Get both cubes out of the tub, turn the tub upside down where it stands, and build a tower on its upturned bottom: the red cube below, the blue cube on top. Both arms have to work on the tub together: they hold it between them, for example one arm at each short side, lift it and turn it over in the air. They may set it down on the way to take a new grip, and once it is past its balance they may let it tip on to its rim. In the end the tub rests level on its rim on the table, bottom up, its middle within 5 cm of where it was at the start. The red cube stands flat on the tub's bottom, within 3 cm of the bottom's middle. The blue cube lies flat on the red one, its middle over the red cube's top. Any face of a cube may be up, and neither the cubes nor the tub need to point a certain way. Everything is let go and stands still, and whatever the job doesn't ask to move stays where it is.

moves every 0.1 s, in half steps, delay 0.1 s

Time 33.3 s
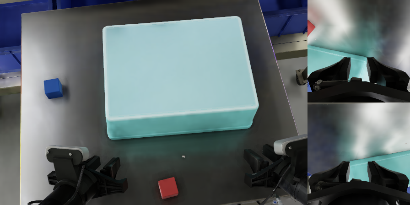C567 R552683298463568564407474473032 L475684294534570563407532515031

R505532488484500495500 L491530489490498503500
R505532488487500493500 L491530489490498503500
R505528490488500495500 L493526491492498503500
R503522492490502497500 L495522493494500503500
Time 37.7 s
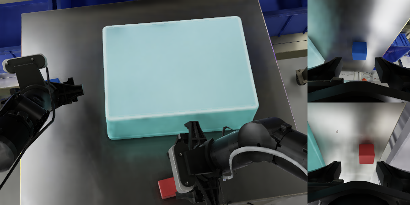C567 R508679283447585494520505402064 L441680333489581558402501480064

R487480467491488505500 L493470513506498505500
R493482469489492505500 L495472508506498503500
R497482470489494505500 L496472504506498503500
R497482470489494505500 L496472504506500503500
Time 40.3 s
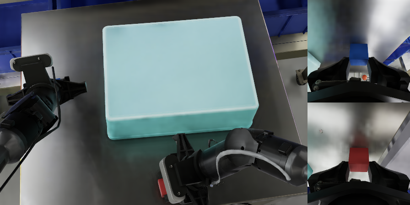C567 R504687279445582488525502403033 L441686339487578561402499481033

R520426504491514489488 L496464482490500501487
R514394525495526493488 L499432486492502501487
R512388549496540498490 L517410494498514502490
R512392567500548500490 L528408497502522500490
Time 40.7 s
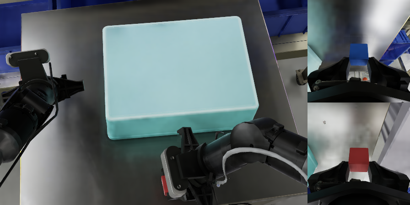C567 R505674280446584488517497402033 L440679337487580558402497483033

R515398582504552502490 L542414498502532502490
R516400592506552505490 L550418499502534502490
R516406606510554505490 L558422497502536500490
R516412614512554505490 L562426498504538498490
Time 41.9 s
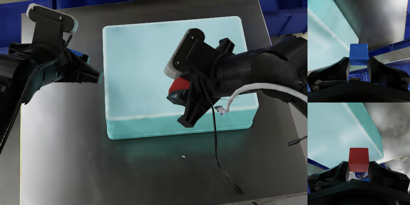C567 R509646318452583528451500413033 L462649336515580558406493534033

R506496611510538505490 L564490506497524490490
R504506609514536505490 L564494506499524490490
R503510603515532507490 L560494508499522488490
R499510594517528508490 L556496507499520488490
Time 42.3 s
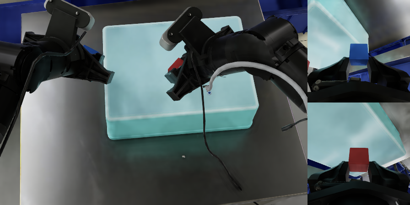C567 R510651330459585532436498423033 L470647336524581554412495547033

R500500582517522508490 L548496506499514488490
R502496562520514506490 L541496508499510490490
R504494549520508504490 L535496509499506490490
R504494539520506504490 L529498509499504488490
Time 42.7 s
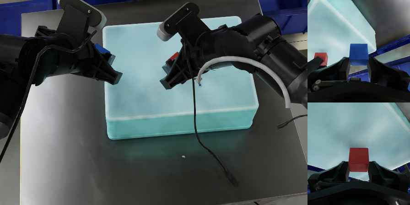C567 R509657336461585535430497429033 L475646336529581551416495555033

R507498535518504502490 L528498507501504488490
R507498533516504501490 L526498506501502488490
R505494533518504502490 L525496508501502488490
R505494533518502502490 L525496508501502488490
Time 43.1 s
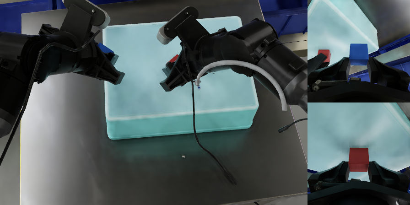C567 R509660336462585535429497429033 L476646336530581550418495557033

R505498531516502501490 L527496509501502488490
R507498529514502499490 L525496508501500488490
R508498525514502499490 L523496508499500488490
R508498525512502499490 L521494508499498488490
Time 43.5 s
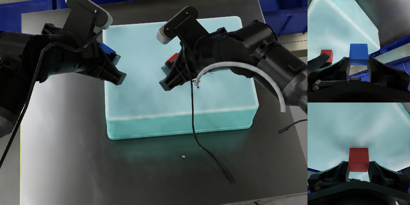C567 R509660337461584537429498429033 L477647336531581550419495558033

R510498525512502499490 L519494508501498488490
R510498523512502499490 L520496506499498488490
R510498523512502499490 L520496506499498488490
R510498521510502499490 L516496505501498490490
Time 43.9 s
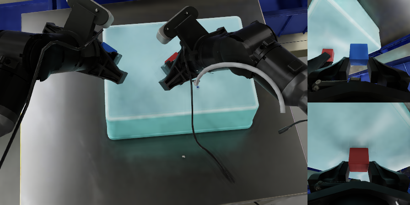C567 R509660338460584538429498429033 L478646337532581549419497558033

R509498515508502499490 L510496505501498494490
R509498513506500499490 L506496505
R509498511
R507498509
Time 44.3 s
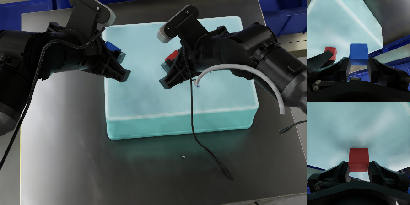C567 R509660339460583540429500429033 L480646337534580550419499558033

R505498509
R505498507
R504498504
R502498504
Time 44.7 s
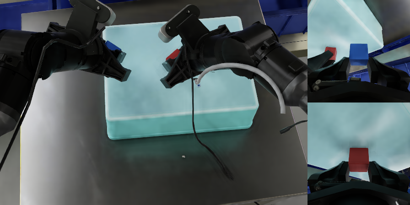C567 R509660340460582540429500430033 L480646337535580550418499558033

hold
hold
hold
R500502498498500498532 L498502500
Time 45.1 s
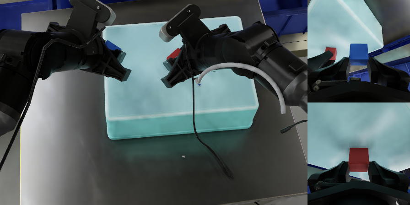C567 R510660340461582541429501430033 L480646337535579550418499558033

R502508496496500498532
R507484489496502498522 L498504498
R510456481 L498504498
R516428475502504504500 L516502499498502500490
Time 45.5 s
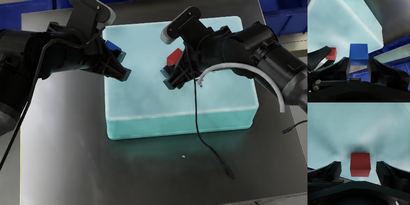C567 R512662339464585539429502429064 L480646337535579550418499558033

R519400472509506509500 L532498499498506500490
R516402477511506511500 L536496499498506500490
R523428464513508513500 L550494501498508500490
R533452449515510515500 L566492500498510500490
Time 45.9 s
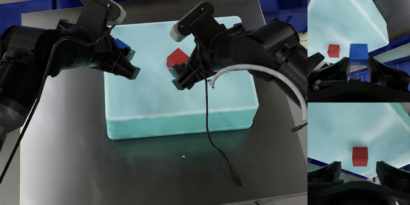C567 R516652335463583541428502431064 L485645338537579549420500560033

R529470450513510515500 L560494500498510500490
R527478448513510513500 L558490499500510502490
R529484444513508513500 L560488502502510502490
R529490444511508513500 L558484503502510502490
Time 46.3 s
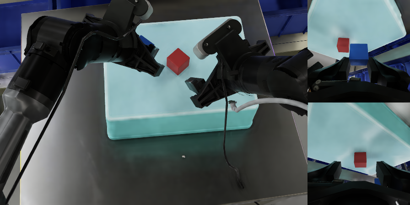C567 R524650326463580547424503436064 L497644339541578547423502564033

R527490446511506513500 L560486504504510500490
R525488452511504513500 L554488503504510500490
R520488458509504511500 L548488504506508501490
R513488467507504509500 L540488504506506501490
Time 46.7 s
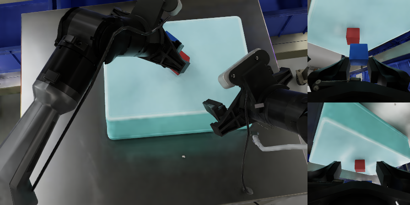C567 R531650315461576552421502438064 L508643340545577545428502569033

R504490480505502509500 L524488502506504503490
R499492486505502509500 L508496499
R497494490505500507500 L498502498
R497494490505500507500 L494506497
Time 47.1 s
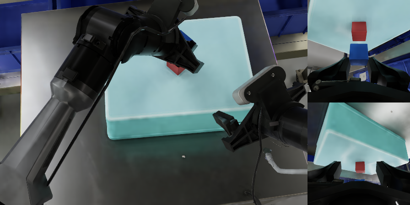C567 R535650310461574554420502440064 L513644341546577545429501571033

R495492491505500507500 L494506499
R495492493505500507500 L494502499
R494492495505500507500 L494496499504500500490
R494494495503500506500 L494494497
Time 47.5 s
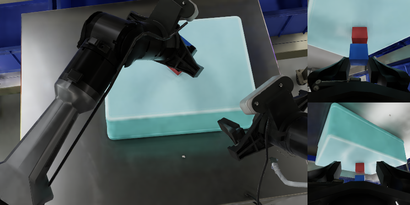C567 R537650307460573555420502440064 L513648341545578544429501570033

R490494497504500504500 L496492498
R488492503 L494490497
R485492507 L494484497506502501490
R485492509 L494480497506502501490
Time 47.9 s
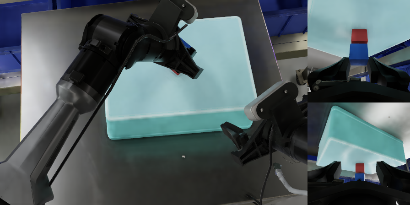C567 R538650306460572556420502441064 L513650341545578544429501570033

R485492509 L496480498506502501490
R485492509 L494480497
R487494507 L494480495
R489494507 L496480498
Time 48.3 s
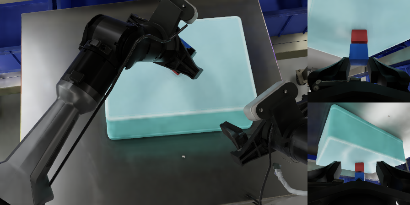C567 R537650306459572556420502440064 L513650341545578544429501571033

R491496507 L496484498
R495498506 L498490500
R498498502 L498496500
hold
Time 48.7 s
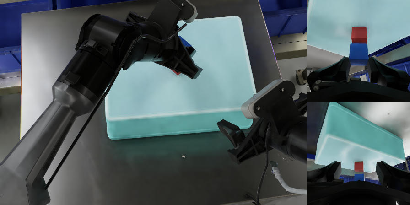C567 R536650307459571557420501440064 L513647340545577545429500571033

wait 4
L502504502
L504506504502500498490
L504512504
L502516502
L502514500
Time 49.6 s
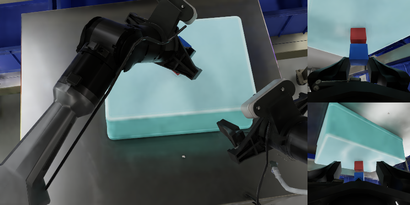C567 R536650307459571557420501440064 L513649341545577546429499571033

L502510498
L502504498
L502502498498500498490
L502502496496500500532
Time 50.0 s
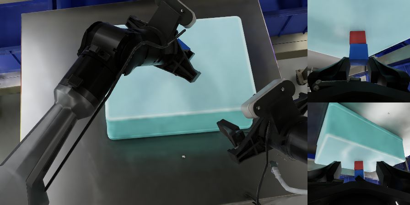C567 R536650307459571557420501440064 L513651341545577546430498571033

L501502494496500500532
L495486486494500499522
L488470479492500499500
L476444458494500499500
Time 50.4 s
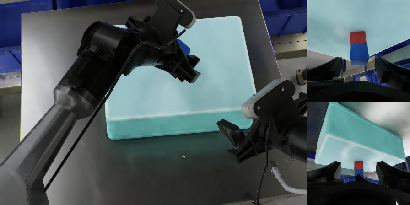C567 R536650307459571557420501440064 L512650340545577545430499571064

L465422445
L456420430
L453434421
L460464432494498501500
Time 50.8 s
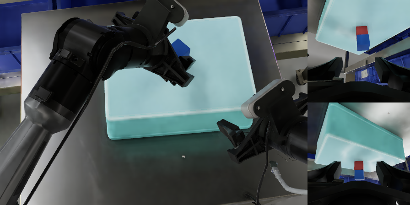C567 R536650307459571557420501440064 L508635331546576546431499572064

L471490449494498501500
L481506464494498503500
L488514475492498503500
L492514481494498501500
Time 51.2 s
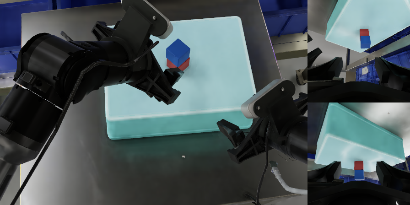C567 R536650307459571557420501440064 L503629322546575547430498572064

L492516483494498501500
L493518485494498503500
L495514489494498501500
L497514492494498501500
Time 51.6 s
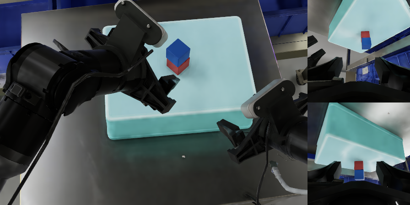C567 R536650307459571557420501440064 L501628319546575547430498572064

L499518494494500501500
L500520498492500501500
L502524502492498503500
L502524504492498503500
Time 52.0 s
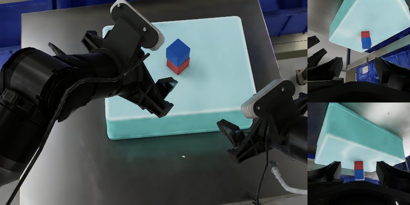C567 R536650307459571557420501440064 L500627317546575548430498571064

L504524502492498501500
L504524502492500503500
L504522504492500503500
L502520504494500501500
L502512504
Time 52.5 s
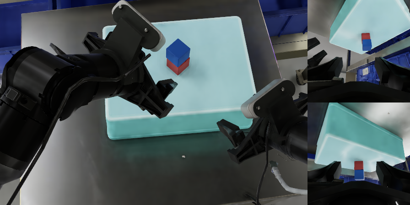C567 R536650307459571557420501440064 L500629317545576546430499572064

L502504502
hold
hold
hold
hold
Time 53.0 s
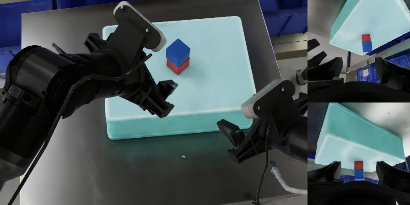C567 R536650307459571557420501440064 L500629317545577545430499572064

hold
hold
hold
hold
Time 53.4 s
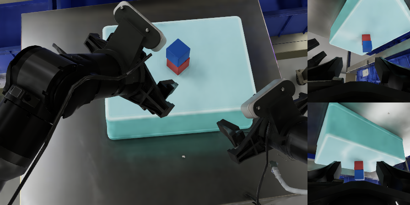C567 R536650307459571557420501440064 L500630318546577545430500571064

hold
hold
hold
hold
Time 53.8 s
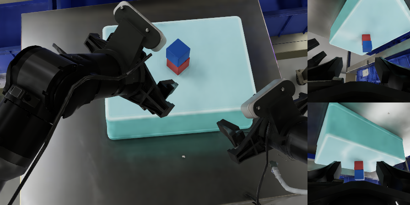C567 R536650307459571557420501440064 L500630318546577545430500571064

done
